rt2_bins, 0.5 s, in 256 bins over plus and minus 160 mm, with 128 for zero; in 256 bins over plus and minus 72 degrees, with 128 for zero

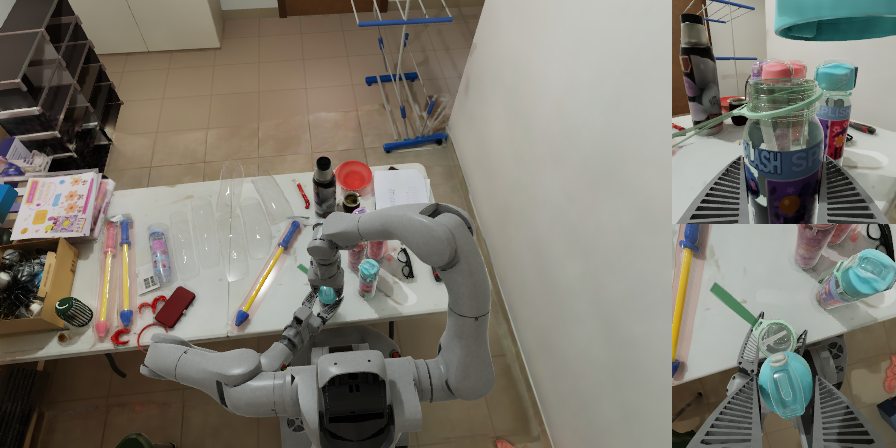R 343 37 270, 0 0 -100, -26 -97 0, 61. L 404 27 120, 77 -59 -24, -61 -79 0, 84. Camera -167 40 1472, 53 -3 -84, -8 -100 -1

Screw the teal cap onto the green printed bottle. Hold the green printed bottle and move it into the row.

0 128 128 128 128 128 128 211 128 121 126 129 128 131 164
